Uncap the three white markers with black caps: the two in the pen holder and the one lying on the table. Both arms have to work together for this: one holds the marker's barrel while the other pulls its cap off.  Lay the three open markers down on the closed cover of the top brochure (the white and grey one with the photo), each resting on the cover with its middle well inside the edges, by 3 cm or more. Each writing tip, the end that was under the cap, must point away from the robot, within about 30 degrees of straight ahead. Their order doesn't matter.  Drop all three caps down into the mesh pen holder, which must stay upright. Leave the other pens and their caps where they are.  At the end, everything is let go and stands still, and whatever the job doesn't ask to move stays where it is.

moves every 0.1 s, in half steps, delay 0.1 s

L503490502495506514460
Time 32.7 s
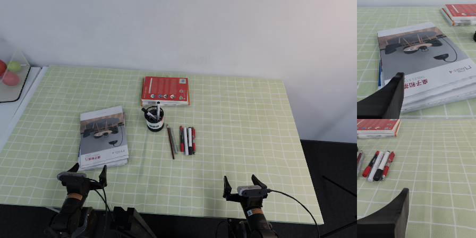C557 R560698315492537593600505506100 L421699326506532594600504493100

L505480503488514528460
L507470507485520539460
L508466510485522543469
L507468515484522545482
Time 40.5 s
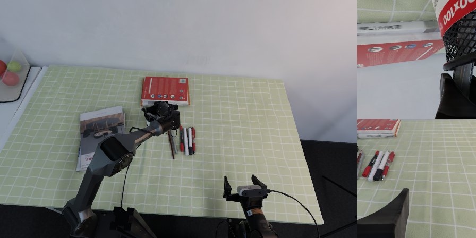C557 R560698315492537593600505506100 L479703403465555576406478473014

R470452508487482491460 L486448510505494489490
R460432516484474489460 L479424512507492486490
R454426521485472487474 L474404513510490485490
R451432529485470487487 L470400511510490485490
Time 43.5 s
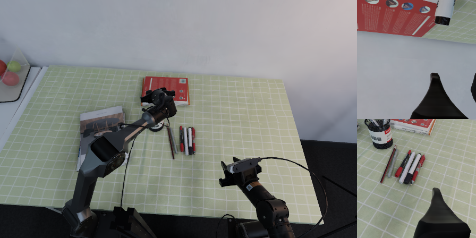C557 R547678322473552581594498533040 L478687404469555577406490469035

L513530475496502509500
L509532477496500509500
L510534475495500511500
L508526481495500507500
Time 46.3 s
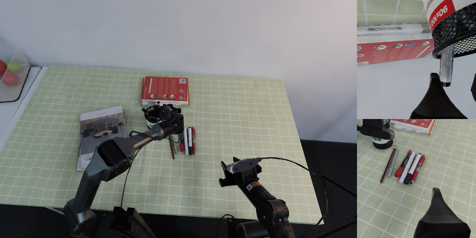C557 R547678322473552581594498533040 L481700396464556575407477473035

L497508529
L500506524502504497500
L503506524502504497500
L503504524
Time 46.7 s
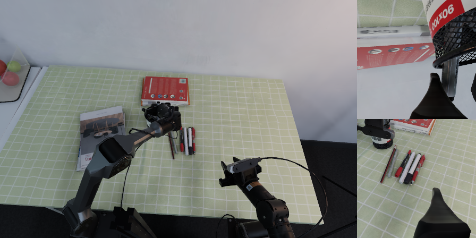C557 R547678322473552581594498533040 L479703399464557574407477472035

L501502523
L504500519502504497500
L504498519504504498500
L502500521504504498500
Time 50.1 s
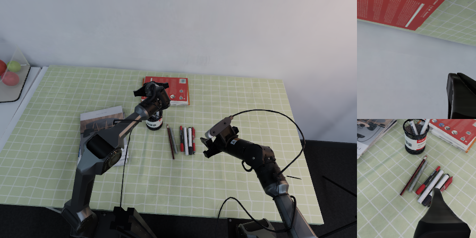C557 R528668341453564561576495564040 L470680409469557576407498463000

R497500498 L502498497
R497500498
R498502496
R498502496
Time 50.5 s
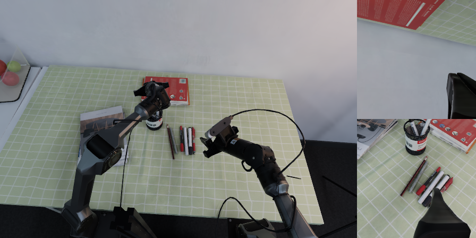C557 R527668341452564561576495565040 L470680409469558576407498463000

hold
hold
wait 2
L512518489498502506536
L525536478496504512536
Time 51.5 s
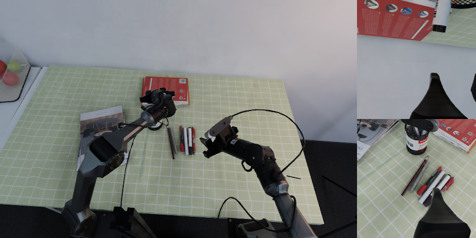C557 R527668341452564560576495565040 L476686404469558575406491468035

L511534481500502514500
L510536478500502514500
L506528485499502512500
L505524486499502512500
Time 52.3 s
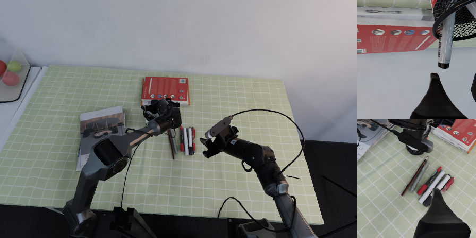C557 R527668341452564560576495565040 L480694398467556576406482472035

L501518491499500509500
L501518491500500510500
L500516493500500507500
L498512496501500506500
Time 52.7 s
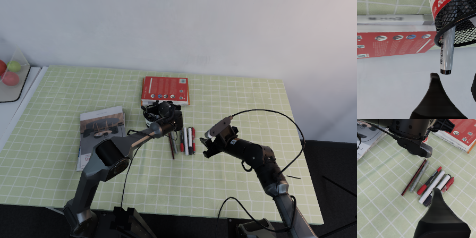C557 R527668341452564560576495565040 L482695396466555576406479474035

L496510499
L494508501
L494506501
L494506501
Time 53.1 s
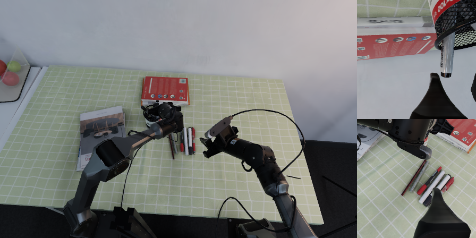C557 R527668341452564560576495565040 L482696396466555576406479474035

L496504502
L497504501
hold
hold
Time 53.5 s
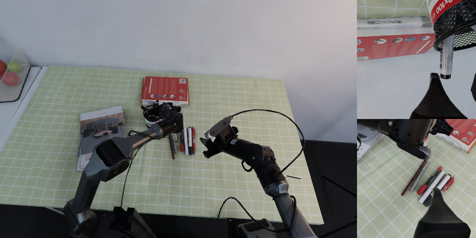C557 R527668341452564560576495565040 L481697396465554576406477474035

hold
hold
L494506515501498498500
L489512526503498495500
L489514534503498492500
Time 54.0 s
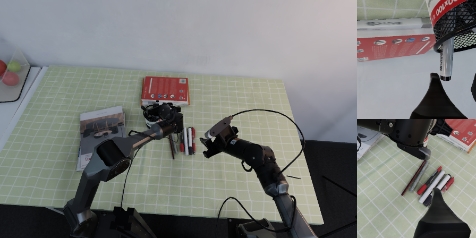C557 R527668341452564560576495565040 L481698396465554576406477473035

L491508530503498492500
L495506528503500495500
L497504525503502495500
L500502524503502495500
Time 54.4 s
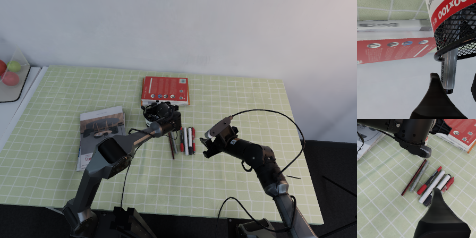C557 R527668341452564560576495565040 L479700400464554576407478471035

L498502523503502495500
L500500522
L501500520
L501500520
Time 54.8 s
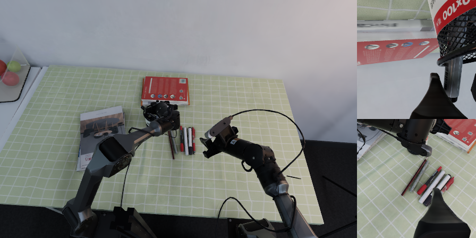C557 R527668341452564560576495565040 L478702402464554576407479471035

L503498517
L504494512
L505492511502502494465
L503492509502502494465
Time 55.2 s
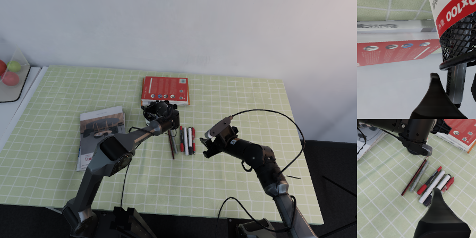C557 R527668341452564560576495565040 L477703403464554576407479471028

L504492508502502497479
L504492508502502497487
L504492505502502497487
L502496504501502498487
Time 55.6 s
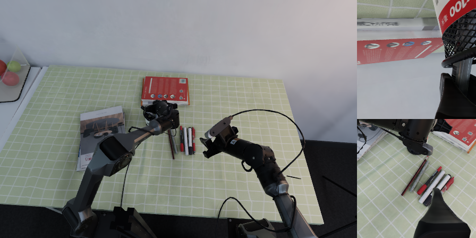C557 R527668341452564560576495565040 L478702404465554577406480472014

L501496503
hold
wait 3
L497490501499498497490
L496484502
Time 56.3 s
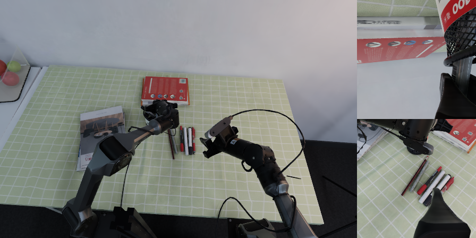C557 R527668341452564560576495565040 L478702404466554577406481472014

L493480503501498496490
L492478502
L493484500
L497492498
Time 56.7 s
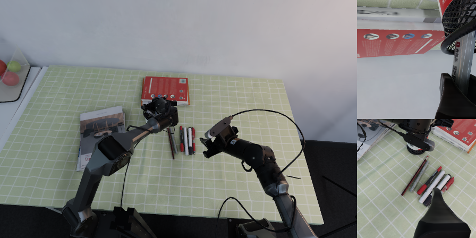C557 R527668341452564560576495565040 L477699405466554577406482471014

L498498496
L498500496
L498500496
L501500496
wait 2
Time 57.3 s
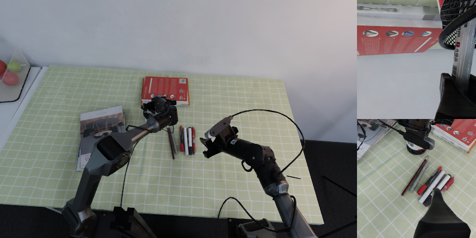C557 R527668341452564560576495565040 L477699405467554577406483471014

hold
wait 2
L489474502502496494490
L480448508502494490490
L472430512505492486490
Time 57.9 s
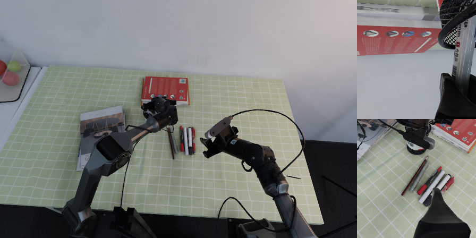C557 R527668341452564560576495565040 L477697405467555577406484471014

L468422514505492486490
R480494518500490500500 L466422513505492486490
R461490536499480497500 L468426512502492487490
R445486552499472497500 L467432509503490485490
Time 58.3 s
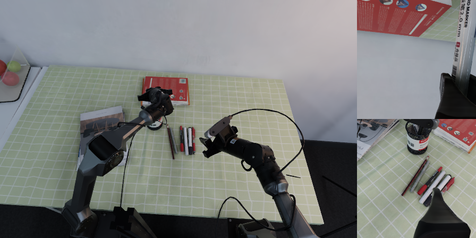C557 R526668342451564559574496567040 L472684408469555577406493466014

R437486556501468498500 L467440506501488484490
R435488555503468499500 L462458498500486478490
R434492554503468499500 L458472490498482474490
R432496553503466502500 L454492483496478468490
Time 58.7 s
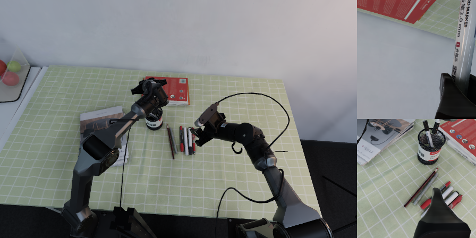C557 R515667352442565549561495579040 L466674408470558575409505459014

R432500553503466502500 L452506474495474465490
R431504550505466503500 L451518469495470462490
R431506547505466503500 L452522467495470462490
R431508547507466505500 L455522464495468462490
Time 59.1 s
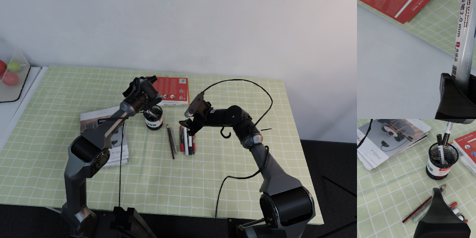C557 R506668360434564540548495588040 L459673404470565570417518447014

R430512544507466505500 L456522462495468462490
R432516543507468507500 L459520462497468462490
R431518540509468508500 L460522460497468462490
R431522537510466510500 L464520461497468462490
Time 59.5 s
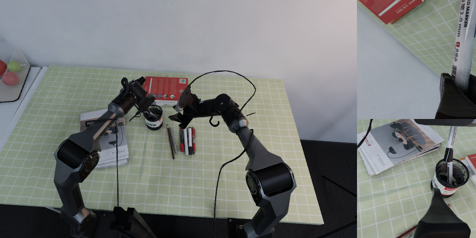C557 R495671368427561530532493594040 L451676397471573562433531432014

R430524534510466510500 L466520462499468463490
R431528530512466511500 L469520461499466463490
R433530527511468512500 L473520462498466464490
R451520517509476508500 L484516474499476473490
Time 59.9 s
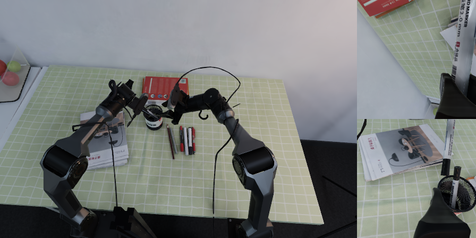C557 R485677375420556520517489598040 L444678390474579556454541421014

R459516513509480508500 L487514476500480478490
R462514510509480508500 L488514479500480478490
R464514509508482510500 L488514479500480478490
R468514507506484509500 L491512484501484481490
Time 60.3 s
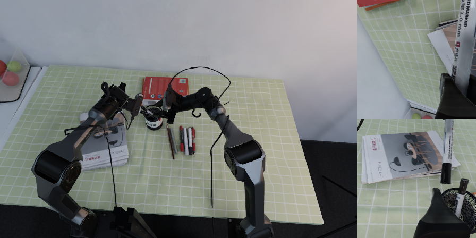C557 R478682378416552512505485599040 L441680384477583551471544415014

R479506502504488505500 L493512485501486484490
R487496498504492505500 L494512488500486486490
R492492497502496504500 L495512489502486487490
R495492497 L495510489502486487490
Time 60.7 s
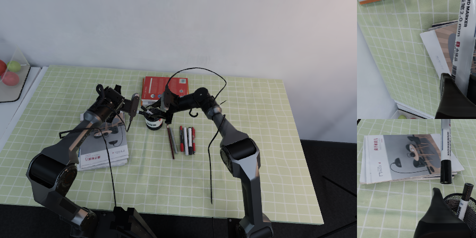C557 R476684379414551510502484599040 L439681381479584549479545413014

R495492497 L495510489502488487490
R495494497 L495510489500488486490
R495494497 L497510493501490488490
R497496498 L501508498500494493490
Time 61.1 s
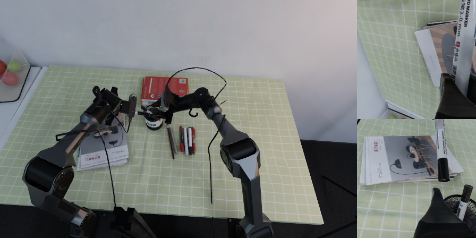C557 R475684378414550510502484599040 L438681379480586548487546412014

R498496499 L503506502502496494490
L502504504
L502504504
L504504505
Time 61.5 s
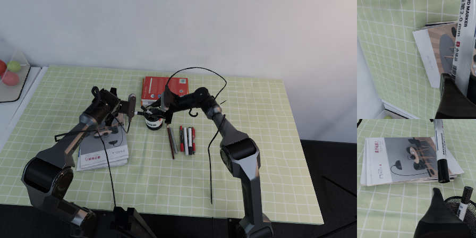C557 R475683378414550510501484599040 L437682378480586547489546412014

L502504504
L502504504
L501504503
hold
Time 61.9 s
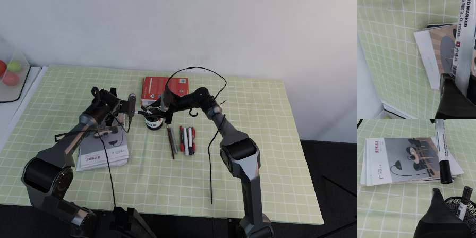C557 R475683378414549510501484599040 L438682379481586548491547412014

hold
hold
R477510498
R453516497501498498500
R444524500
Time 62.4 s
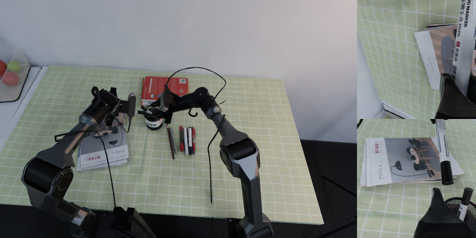C557 R472683377413549508499483599040 L438682379481586548491547412014

R444530503
R467526509
R484520513499506497500
R496512512499506497500
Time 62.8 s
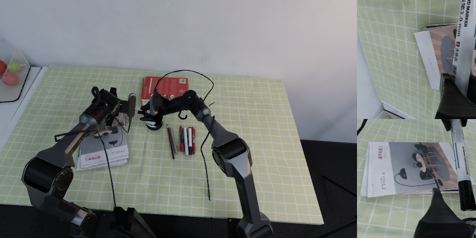C557 R464687376413549506497483599040 L438682379481586548491547412014

R502506511
R503506509499504497460
R503506509499504497460
R504508505499502497476
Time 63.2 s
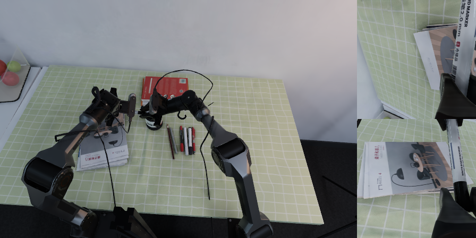C557 R464687378413549509500482598013 L438682379482586548490547412014

R503508499498500496487
R503508499498500496487
R503506499499500497487
R517510500 L483492500
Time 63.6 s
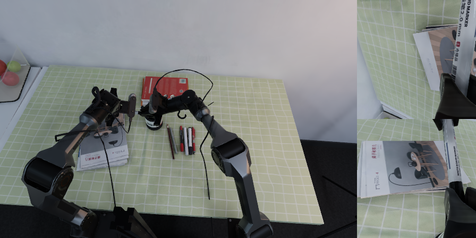C557 R464687378413549509500483598013 L438682379482586548491547412014

R532514500 L467488499
R545518502 L452486499
R556520507 L437478500
R568520511 L423468503505496506490
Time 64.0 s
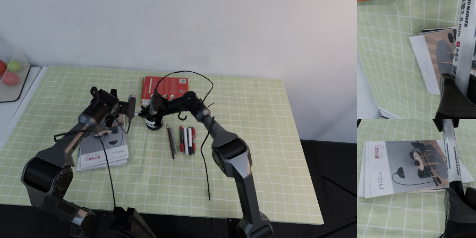C557 R465687376413548508501485599013 L438684378487588546490545411014

R580526514503500495490 L406464503506494509490
R583528514503500495490 L404464502505494511490
R558512504 L437474496503502507490
R528470509500502500490 L461498490499490494490
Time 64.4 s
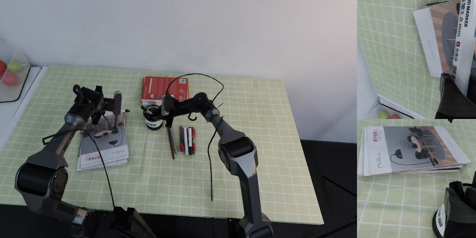C557 R477694379415552508501486599013 L423679379480586547492546412014

R505436518496506502490 L472520488495476482490
R492434529491514503490 L479536485493466475490
R490450532487518501490 L481542485491460474490
R488496535483520500490 L483546483490458476490
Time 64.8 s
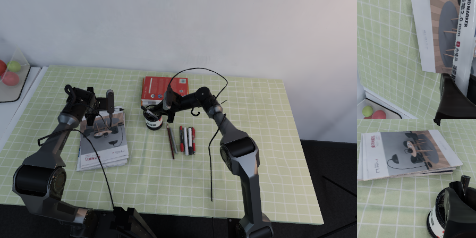C557 R478685382415551510505488599013 L418682377481588543509545411014

R484528537480520501490 L481548482490458476490
R482552541480520501490 L480548479490456476490
R480562542482522502490 L482548477489456478490
R485566539489520502490 L484546477489456478490
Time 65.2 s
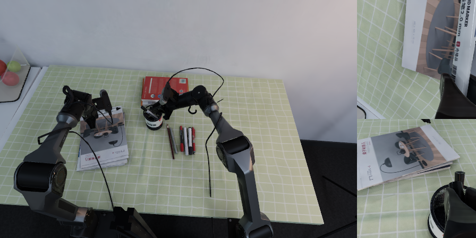C557 R475691387416553511514501599013 L415689375483592535536539415014

R489568534492518502490 L484546477489456478490
R494542523498512503490 L485544475489456478490
R497518515501508503490 L487544474489456478490
R499500509 L487542474488456479490
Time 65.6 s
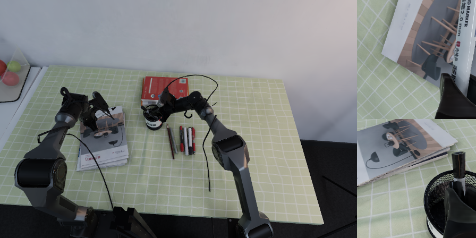C557 R473702390418555514522507597013 L411696373486595527561530427014

R497492508 L488542472488454479490
R498492506 L488540472486454481490
R498492506 L489540470486454481490
R499494504 L490540469486454481490
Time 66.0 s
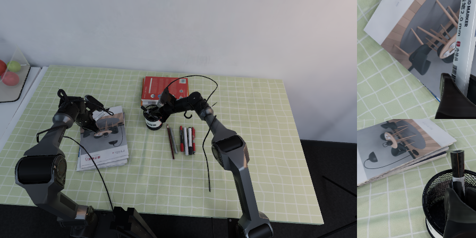C557 R473702391417554516523507597013 L408702369490598519583518448014

R499494502 L491540467486454481490
R499494502 L491538467485454483490
R500494500 L493536468485454483490
R500494500 L494538469485458483490
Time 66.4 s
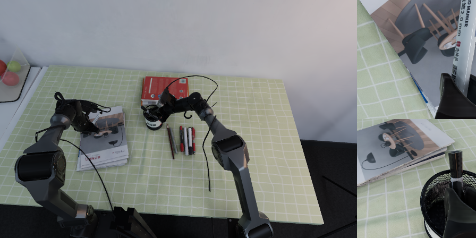C557 R473702391417554516523506597013 L406707366494599513594510468014

R500494500 L496542471487460484490
L500546476489472488490
L503544482491482492490
L502538490496490495490
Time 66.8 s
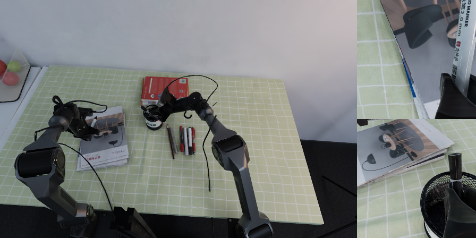C557 R473701391417554517523506597013 L404714362499600505599501489014

L503528495498494496490
L502522497
L504520498
L504520498
